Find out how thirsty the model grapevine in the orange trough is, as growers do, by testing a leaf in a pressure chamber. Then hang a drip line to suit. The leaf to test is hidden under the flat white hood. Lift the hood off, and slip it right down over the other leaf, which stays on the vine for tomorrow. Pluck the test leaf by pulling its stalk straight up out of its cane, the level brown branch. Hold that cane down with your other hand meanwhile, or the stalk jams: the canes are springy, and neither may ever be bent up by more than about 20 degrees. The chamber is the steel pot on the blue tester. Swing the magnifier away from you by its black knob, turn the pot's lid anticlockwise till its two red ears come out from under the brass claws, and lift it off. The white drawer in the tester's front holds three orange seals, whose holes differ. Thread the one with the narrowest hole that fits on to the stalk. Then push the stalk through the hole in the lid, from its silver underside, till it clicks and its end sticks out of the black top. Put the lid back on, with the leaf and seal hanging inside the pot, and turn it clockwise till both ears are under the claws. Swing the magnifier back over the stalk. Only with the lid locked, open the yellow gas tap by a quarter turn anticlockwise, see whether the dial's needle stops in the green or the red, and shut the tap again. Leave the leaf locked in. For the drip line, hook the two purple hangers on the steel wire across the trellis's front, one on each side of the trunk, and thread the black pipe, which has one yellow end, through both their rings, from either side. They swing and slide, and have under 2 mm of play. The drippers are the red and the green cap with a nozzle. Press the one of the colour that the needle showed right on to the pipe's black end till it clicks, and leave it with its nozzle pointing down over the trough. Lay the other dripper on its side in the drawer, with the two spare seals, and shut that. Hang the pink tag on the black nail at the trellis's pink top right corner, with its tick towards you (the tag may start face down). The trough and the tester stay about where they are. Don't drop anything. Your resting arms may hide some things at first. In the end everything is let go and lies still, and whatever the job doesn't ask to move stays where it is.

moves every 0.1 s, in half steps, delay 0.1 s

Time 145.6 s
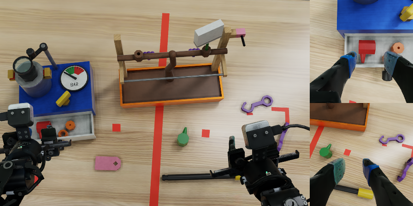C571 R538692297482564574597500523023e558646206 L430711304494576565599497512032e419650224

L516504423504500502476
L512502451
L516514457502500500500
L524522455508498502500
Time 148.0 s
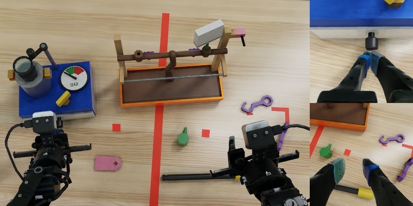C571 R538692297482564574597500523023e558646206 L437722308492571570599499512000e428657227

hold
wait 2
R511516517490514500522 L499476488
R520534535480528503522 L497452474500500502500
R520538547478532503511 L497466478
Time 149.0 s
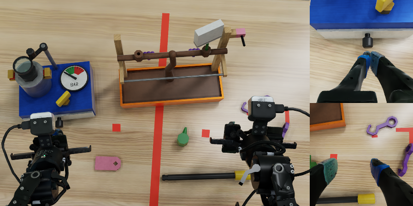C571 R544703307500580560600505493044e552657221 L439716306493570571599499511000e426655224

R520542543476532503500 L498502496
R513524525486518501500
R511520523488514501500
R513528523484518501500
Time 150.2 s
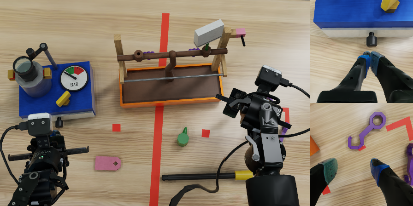C571 R551716319514593534591502459044e544659248 L437716305491570571599500512000e426655223

R506510510494508500500
R506506510496506498500
R502502506
hold
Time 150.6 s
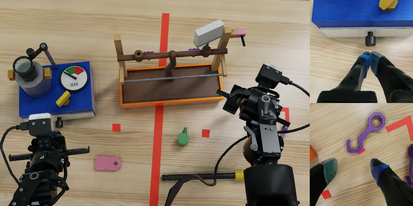C571 R551718321515594530589500455044e543658251 L438716305492570571599500512000e426655223

hold
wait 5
R502520508500498502500
R505540516
R502544510
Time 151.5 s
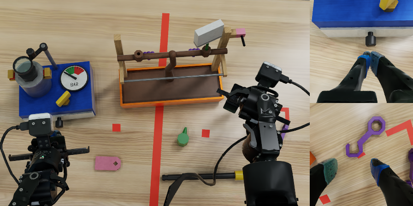C571 R552720322516594531589499455044e542657253 L437716305492570571599500512000e426655223

R502536506
R502520504500500502460
R500506500500500502460
R498500500500500502472
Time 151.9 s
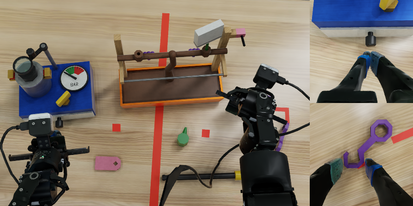C571 R553726324516594530590499456028e541656257 L437716305492570571599500512000e426655223

R498500498500500502474
R498500500500500502474
R500500500500500502474
R500478496500502504490 L530494505510504494532
R504456494 L561490509517508489532
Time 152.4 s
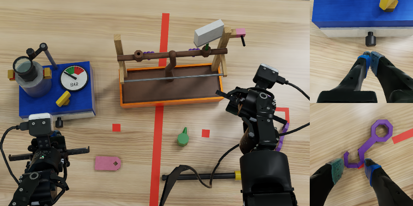C571 R552725324514594530590500456027e541656257 L438716306492569572599499512005e427656223

R506452498 L564492507515508489521
R502458496502504508490 L564488507517508487500
R486462495503506520490 L565484511521508487500
R488466497503508518490 L559488509517508489500
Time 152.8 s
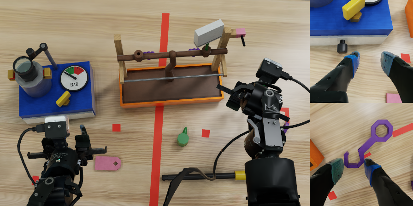C571 R549716323508595531589507455027e543657253 L451713308502559581599489505031e432657221

R486470493503510520490 L560490507518508491500
R474468491505510526490 L565486511521508489500
R482474493505508522490 L561488509515508489500
R476474493503508524490 L557486513518508491500
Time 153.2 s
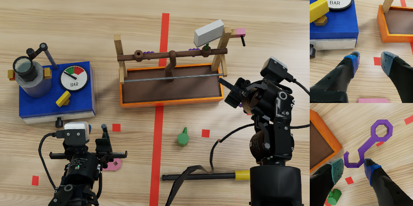C571 R545710322494594534584523450027e543658250 L463711309511548587598482498031e437659221

R463472490503510528490 L567482515523510489500
R466476492503508524490 L561486511517508489500
R465478490503508524490 L559486511517508489500
R459474490503508528490 L565482515521508489500
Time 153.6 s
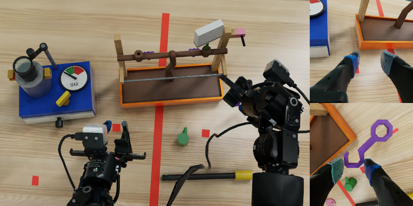C571 R539705321480591537575538446027e543659248 L475708311519535592596475490031e442661223

R465476490503508524490 L561486511517508489500
R468474494503508524490 L559486511517508489500
R462470494501508528490 L565484515521508489500
R468474496501508524490 L561486513519508489500
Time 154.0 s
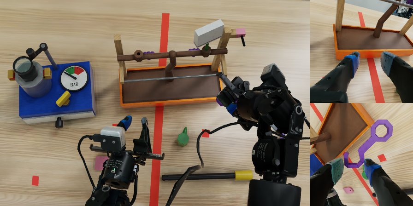C571 R531699319466585540564552444027e540661245 L488705313526520594593469481031e448663227

R472472495503508524490 L561486511518508491500e522506545
R468468496503510528490 L565486513521508489500e529504553
R474472497501508524490 L559486513520510491500
R466470498501508528490 L528496507508504496500
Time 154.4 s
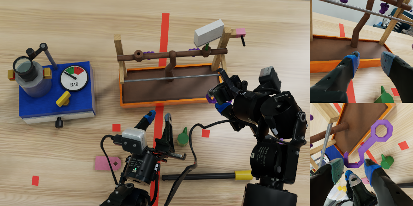C571 R525693319454577544550564442027e537661243 L501702315532504595589465471031e454664234

R458466500504510534490 L504500504
R440476503504510538490e479504485
R438492503502510534490e479504485 L498496504e487500513
R454504498499506520490 L498496504e483500515
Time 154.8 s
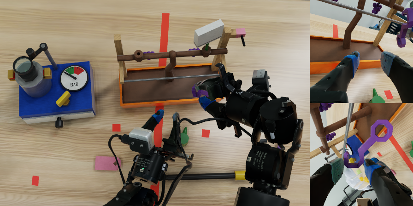C571 R516687320440562551529576441027e533662242 L504702315533502594588463470031e457664237

R460508498499504516490 L498494506
R464508502501504514490 L498496504
R466510500499502512490
R476508499498502510490e504502492
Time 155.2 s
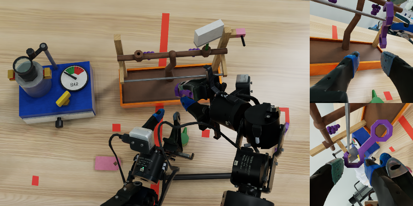C571 R507688321434554552518579441027e528662240 L504702315534501594588464469031e456664238

R480506501500502508490e512502491
R482510495498500504490
R486510495 Le487500513
R486508497500500504490 Le487500513
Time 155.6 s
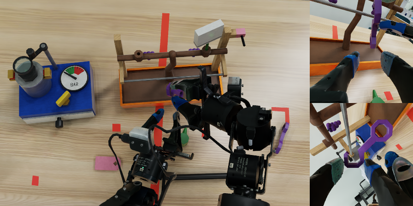C571 R503688321433551554512580441027e527663239 L503702315533502594588464470031e455664239

R482506499500500506490
R484506499498500506490
R490504498
R496502498
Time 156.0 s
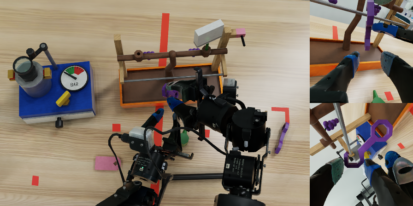C571 R501689321431549554510580441027e526663239 L504701315534501594588465469031e454664240

hold
hold
hold
hold
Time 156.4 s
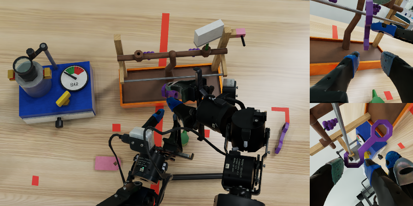C571 R501689321431548554510580441027e526663239 L504702315534502594588464469031e454664240

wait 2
L505502514500502502500
L507502524500504504500
L507504526
L507506518498502504500
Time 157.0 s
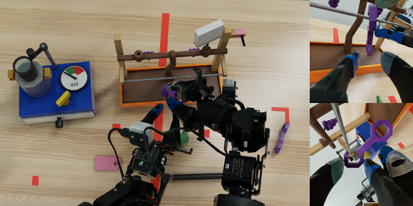C571 R501689321431548554510580441027e526663239 L503701319534501594589467468031e454664243

L509504514
L507504514
L507504514
L507504514
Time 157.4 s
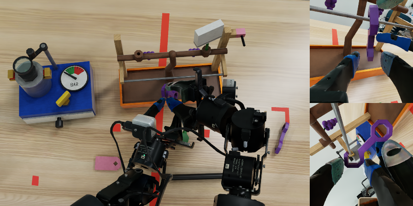C571 R501689321431548554510580441027e526663239 L505702322535502594589468467031e456663246

L507502512e505494524
L504502506500500500469e501496518
L506500500502504502469
L500506498500500500484
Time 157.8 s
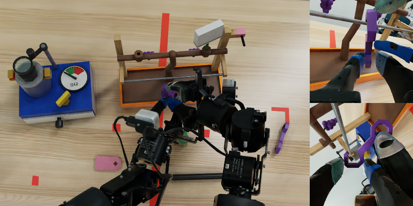C571 R501689321431548554510580441027e526663239 L506701324535501594589467468012e457662249

L504504496500502500493
L500506496498502502493
L502506496498500502493
L504504498
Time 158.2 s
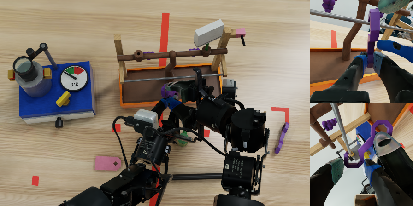C571 R501689321431548554510580441027e526663239 L505701324535501594589467468008e457662249

hold
L498506498
L498504498
hold
hold
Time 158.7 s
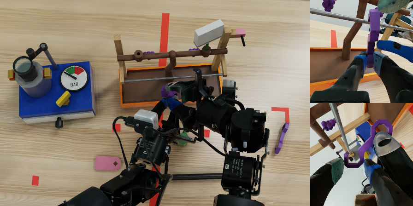C571 R501690321431549554510580441027e526663239 L506701324535501594589467468008e457662249

R502500500500500500515
R502500500500500500515
R500500500500500500512
hold
hold
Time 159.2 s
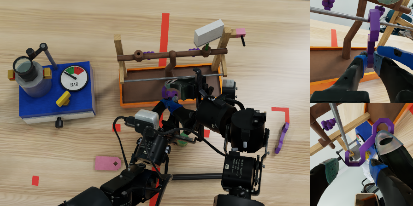C571 R501690321431548554510580441041e526663239 L506702324535502594589468468008e457662249

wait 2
R521488487
R541476472502500496500
R545484472507496486500 L484502495495496512493
R537494478511492479500 L467506488489492527493
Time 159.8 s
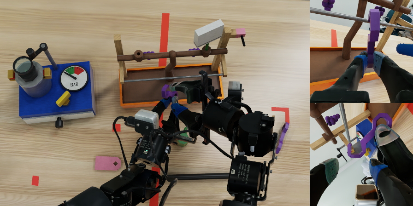C571 R504687318431549554512581442041e528663236 L505702324534503594590469468008e456663249

R527500483515488473500 L461506480487490531493
R525504483515488469500 L467500482489490529493
R513502489509492482500 L485494489495496514493
R511502489509492484500 L486498491495496512493
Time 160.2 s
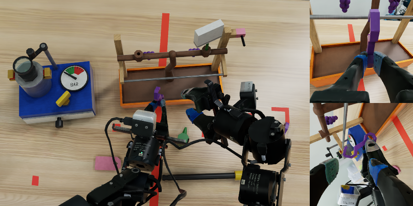C571 R510686314437555554529582450041e533663233 L498702322525516595596485477008e448663245

R513504489511490481500 L479504489491494518493
R515504489509492482500 L479502489491494518493
R508502494506496490500e522496491 L492500492496498510493
R506502494506496490500e522496491 L500500500
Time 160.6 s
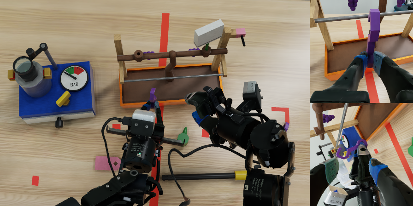C571 R513687313440558555540581457041e536663231 L494702321520523595598495481008e445663244

R508504492505494488500 L498504508498500504493
R508502494505494488500 L499502514
R510502494505494488500 L499500516498498504493e512502497
R510502494507494488500 L499498518498498506493e516502495
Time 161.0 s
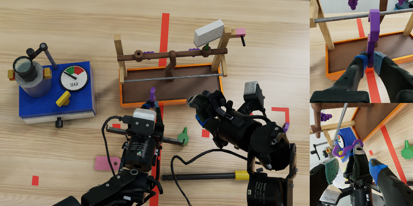C571 R514687312442561555547579461041e539662229 L494702322519524595598498481008e445663244

R508502496504496492500 L498502510
L500508498
L498506498
L500506498
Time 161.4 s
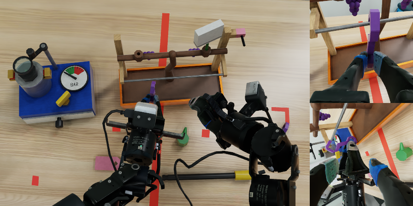C571 R515688311444562555551578464041e540662228 L494702324518524595598500482008e447663244

L498504498
L500504498
L500504498
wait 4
L504496510502502498493
L509494520504504496493
L505494522
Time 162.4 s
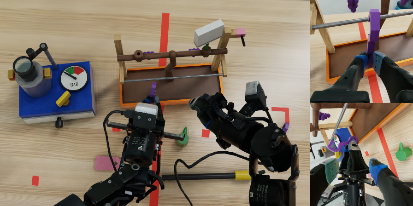C571 R515688311444562555551578464041e540662228 L494703324519525595598499480008e447663245

L501494524
L501498522
L503500520
L501502520
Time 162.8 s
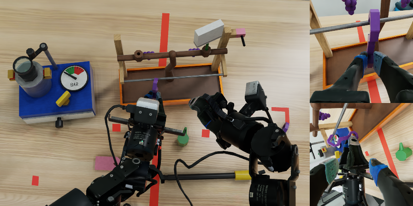C571 R515688311444562555551578464041e540662228 L495703327520524595598499480008e449663247

L501504518
L499504516
L498508510
L498510508
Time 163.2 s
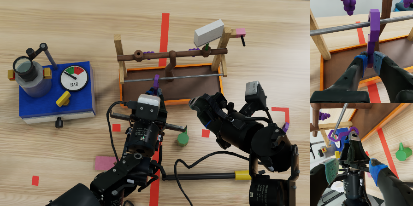C571 R515688311444562555551578464041e540662228 L496705329520524595598499480008e451663249

L498510506
L498508504498500500521
L498506502498500500521
L498502502498500500515
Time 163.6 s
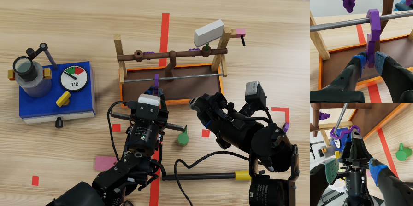C571 R515688311444562555551578464041e540662228 L496706330520523595598499480019e452663249

L498498504
L498496504
L500494504
L500494504
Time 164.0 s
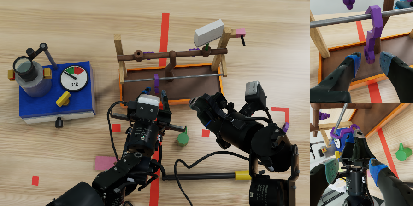C571 R515688311444562555551578464041e540662228 L496707330520524595598498480028e452663249

L500496504
hold
hold
hold
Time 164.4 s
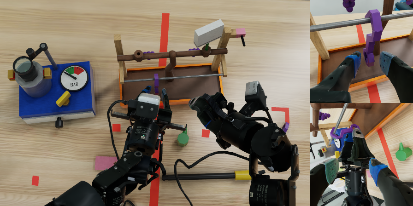C571 R515688311444562555551578464041e541661228 L496706330520524595598498480028e452663249

hold
R510486492512492491492 L493498484
R521472485521482483492 L488496467500498502500
R527466481525480481495 L488496457
R529466483525482481500 L492500452
R527466481525480481500 L497496472
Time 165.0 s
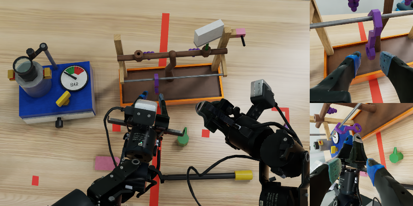C571 R519682308445561557564575482034e545660225 L494704326519524595598498481028e449663246

R527464481525480481500 L499502486
R527466483525480481500 L502502494
R527466483525480481500 L500502494
R527472485523480481500 L500502496
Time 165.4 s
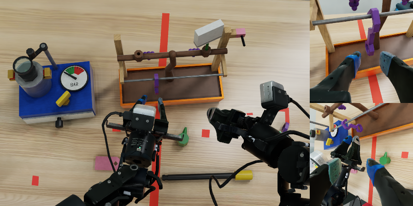C571 R524676304444558560575566506033e551657220 L494704324519523595598498481028e447663244

R525476485521480479500 L500504496e507502488
R525488487517478479500 L500504496e509502488
R524496491515476479500 L496506498
R524508497511474477500
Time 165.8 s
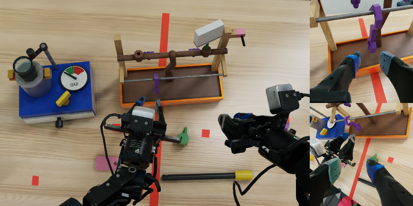C571 R529672301443558559581551529033e556653218 L493704323519524595598500481028e447663242

R524516499509474478500 L502496502
R524520503509474476500
R520522503507472478500
R520522501507472478500
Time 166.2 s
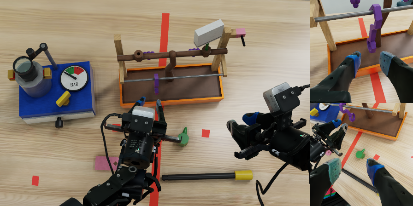C571 R533675300443564551581534548033e561650220 L493704323519524595598499481028e448663242

R522522503507472476500
R520522501505472478500
R520522503507472478500e537470520
R520524503507472476500e545458520
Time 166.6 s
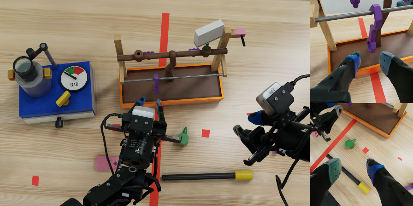C571 R537680300444572542573518566033e566647224 L493704323519524595598499481028e448664242

R522524499505472476500
R520522499505472478500 Le508502492
R522524499505470476500 Le510502492
R520526497505470476500
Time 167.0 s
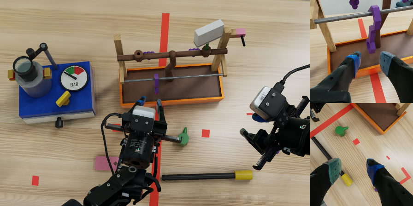C571 R541684301450579535559502580033e576637229 L493704323519524595598499480028e448664242

R522524499505472476500
R520522499505472476500
R522520501507472476500
R520520501507470478500
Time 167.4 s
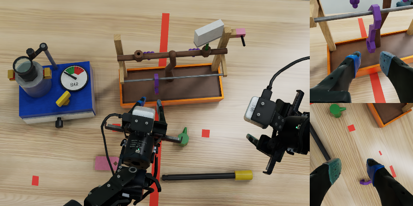C571 R545690300458586529540489591033e581627236 L493704323519524595598499481028e449664241

R522520501505472478500
R522520503505472476500
R522520503507472476500
R518520503507472478500
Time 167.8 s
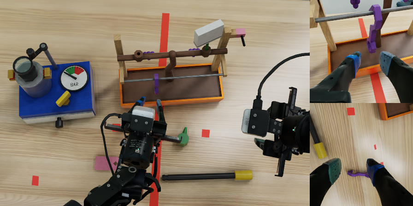C571 R550694300469592525516479596033e582623241 L493704323519524595598499481028e449664241

R516522501507472478500
R514522501505472478500
R512522501505472480500
R514520503507470480500
